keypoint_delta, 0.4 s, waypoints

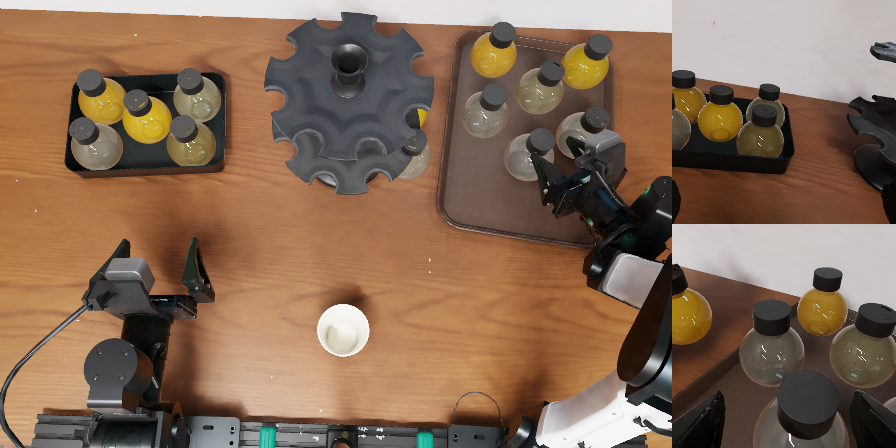R 346 768 385, -41 22 89, 91 0 42, 60. L -220 712 213, 3 8 100, 99 -16 -1, 93. Camera 905, 2 94 33, 100 -2 0

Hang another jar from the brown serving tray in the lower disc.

R510507493511506508514507500 L500500500
